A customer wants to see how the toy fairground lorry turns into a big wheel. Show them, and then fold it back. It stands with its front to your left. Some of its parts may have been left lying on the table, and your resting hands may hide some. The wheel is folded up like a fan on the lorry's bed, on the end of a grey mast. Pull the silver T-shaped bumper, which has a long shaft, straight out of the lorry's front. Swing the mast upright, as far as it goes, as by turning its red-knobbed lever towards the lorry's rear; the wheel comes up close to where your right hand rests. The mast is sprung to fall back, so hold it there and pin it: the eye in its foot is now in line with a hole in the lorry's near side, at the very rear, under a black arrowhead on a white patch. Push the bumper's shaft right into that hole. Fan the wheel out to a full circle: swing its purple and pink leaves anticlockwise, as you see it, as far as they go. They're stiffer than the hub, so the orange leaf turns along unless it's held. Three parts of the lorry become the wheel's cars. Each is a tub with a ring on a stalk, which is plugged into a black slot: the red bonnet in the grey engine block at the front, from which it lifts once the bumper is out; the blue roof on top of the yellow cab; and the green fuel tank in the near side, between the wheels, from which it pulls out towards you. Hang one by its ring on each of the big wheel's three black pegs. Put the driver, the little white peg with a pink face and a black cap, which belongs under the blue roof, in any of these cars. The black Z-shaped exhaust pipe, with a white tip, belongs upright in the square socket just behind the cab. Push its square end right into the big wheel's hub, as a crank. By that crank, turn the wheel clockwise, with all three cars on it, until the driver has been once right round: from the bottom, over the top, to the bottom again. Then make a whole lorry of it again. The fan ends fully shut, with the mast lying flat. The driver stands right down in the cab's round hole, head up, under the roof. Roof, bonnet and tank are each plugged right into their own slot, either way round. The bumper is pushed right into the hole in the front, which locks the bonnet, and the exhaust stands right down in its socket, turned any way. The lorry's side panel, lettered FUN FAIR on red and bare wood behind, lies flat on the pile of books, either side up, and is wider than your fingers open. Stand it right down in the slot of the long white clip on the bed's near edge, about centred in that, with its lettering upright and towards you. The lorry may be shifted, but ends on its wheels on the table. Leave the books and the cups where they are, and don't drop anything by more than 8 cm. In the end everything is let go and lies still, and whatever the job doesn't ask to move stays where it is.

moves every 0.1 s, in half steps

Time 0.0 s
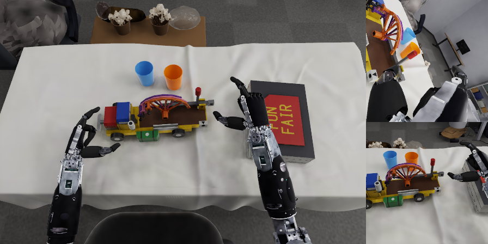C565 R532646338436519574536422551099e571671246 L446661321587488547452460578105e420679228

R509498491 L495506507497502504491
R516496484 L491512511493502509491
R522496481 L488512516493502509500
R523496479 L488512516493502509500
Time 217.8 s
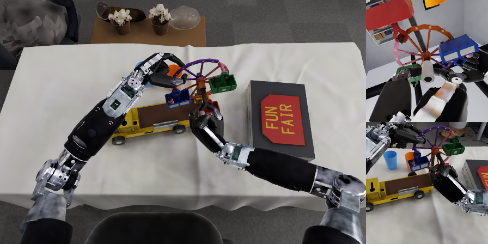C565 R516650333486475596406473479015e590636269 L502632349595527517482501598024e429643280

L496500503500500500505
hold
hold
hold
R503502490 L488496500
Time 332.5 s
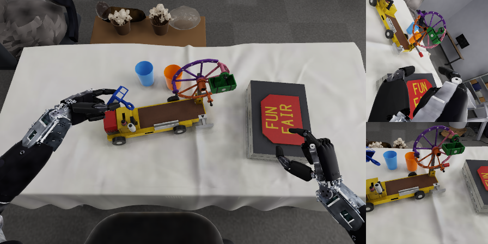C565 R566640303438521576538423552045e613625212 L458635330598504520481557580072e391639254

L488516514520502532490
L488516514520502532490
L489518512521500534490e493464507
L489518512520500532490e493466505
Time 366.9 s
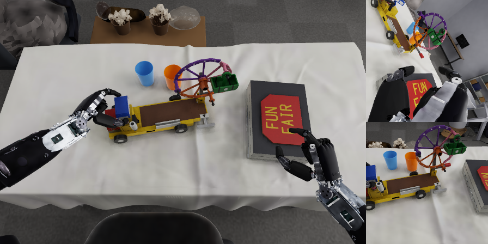C565 R566640303438521576538423552046e613625212 L455659336566566536468481593071e391624261

hold
hold
L499500496
L499502492
L497504492
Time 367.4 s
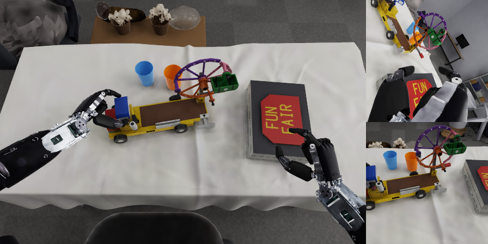C565 R566640303438521576538423552046e613625212 L455659335566566536468481593071e391623260

L497502496
hold
L500504498
L500508498
L500510500
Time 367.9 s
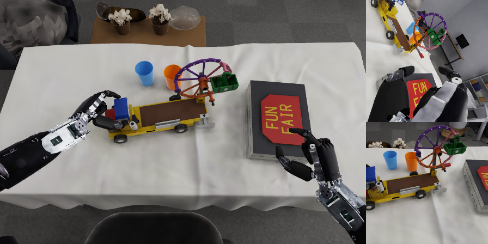C565 R566640303438521576538423552046e613625212 L455659334566566536467481593071e391624260

L500510500
L500510500
L500510500
L500508500
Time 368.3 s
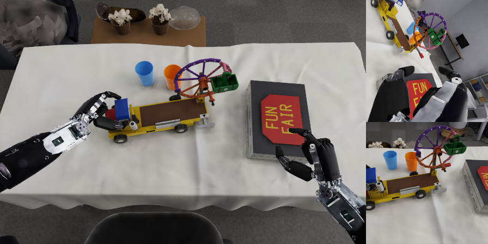C565 R566640303438521576538423552046e613625212 L455661335566565537467481593071e391624260

L500506500
L500504498
L500504498
L500504498
L500504498
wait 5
L500510500
L502516500
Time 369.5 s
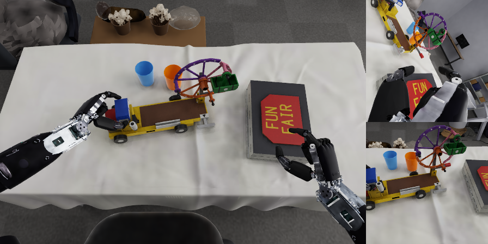C565 R566640303438521576538423552046e613625212 L455662335566565537467481593071e391625260

L502518498
L502512500
L502506502
L502506502
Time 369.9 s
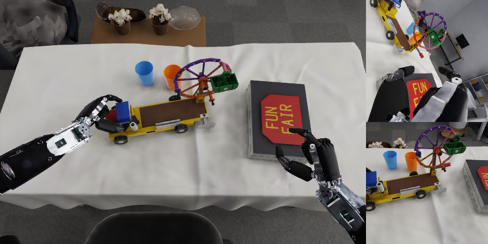C565 R566640303438521576538423552046e613625212 L455665334566566536467482593071e392626260

L500506502
L502506502
L502506502
L502506502
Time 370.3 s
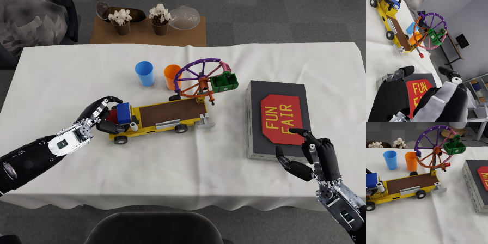C565 R566640303438521576538423552046e613625212 L455667334566566536467482593071e392627261

L502506502
L500504502
L500504502
L502508502
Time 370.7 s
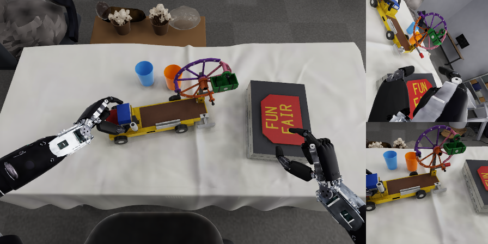C565 R566640303438521576538423552046e613625212 L455668334567565536468481593071e392627261

L502510502
L500514502
L500516500
L500514498
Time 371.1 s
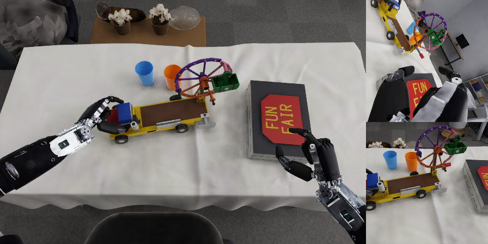C565 R566640303438521576538423552046e613625212 L455668335567564537468480593071e392628261

L498514498
L498514498
L498514498
L498514498
L498514498
L498514498
L498514498
L498514498
L498514498
L498514498
L498514498
L498514498
L500510500496498503490
L500506500496496503490
L500504502496496503490
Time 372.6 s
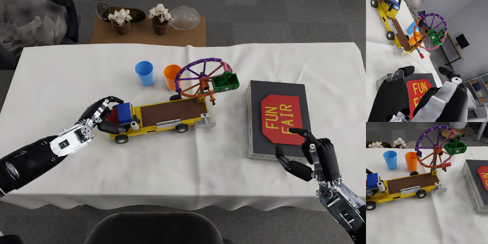C565 R566640303438521576538423552046e613625212 L455668335566565537467481592071e392628261

L502502502
L502506502
L502510502
L500512502
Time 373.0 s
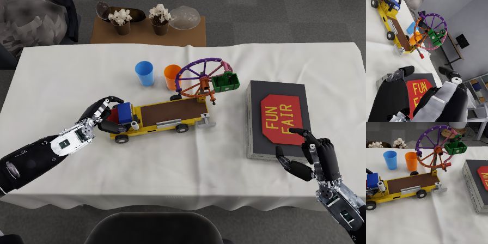C565 R566640303438521576538423552046e613625212 L456668335566565537466481592071e393628261

L500516500
L500518500
L500516500
L500516500
L498516498
L498516498
L498516498
L498516498
L498516498
L498516498
L498516498
L498516498
L498516498
L498516498
L498516498
L500510500
L500506502
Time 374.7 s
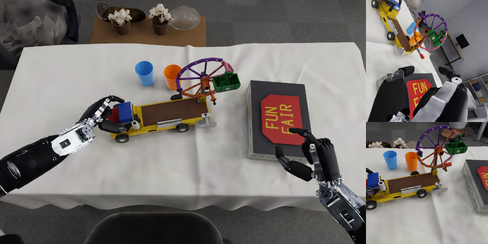C565 R566640303438521576538423552047e613625212 L456668336567564537466481592071e393628261

L500500502
L503494504
L500482502
L500472502
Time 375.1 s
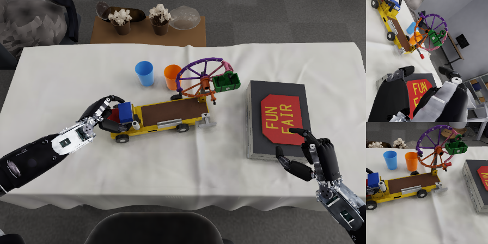C565 R566640303438521576538423552047e613625212 L456667335565567536466483593071e393627262

L501464504
L501462504
L501462504
L501462506
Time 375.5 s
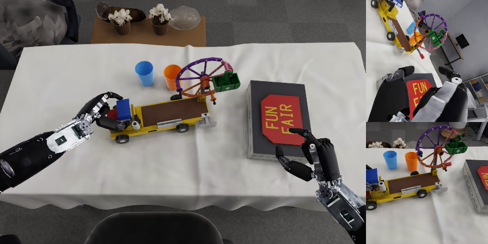C565 R566640303438521576538423552047e613625212 L456662335565567536466483593071e392625261

L501472506
L501484504
L501490504
L501490504
L501490504
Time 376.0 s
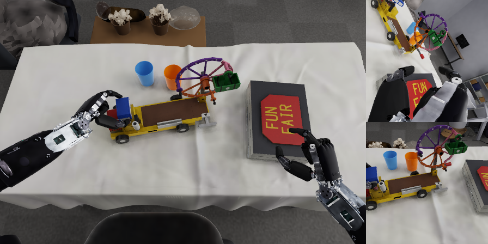C565 R566640303438521576538423552047e613625212 L456660335565566536466483593071e392624261

L501490504
L500494502
L500496502
hold
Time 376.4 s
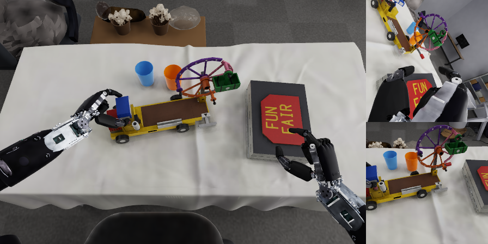C565 R566640303438521576538423552047e613625212 L456659336566566537466482592071e392624261

hold
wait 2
L499498504500502502490
L499496506
L501498504
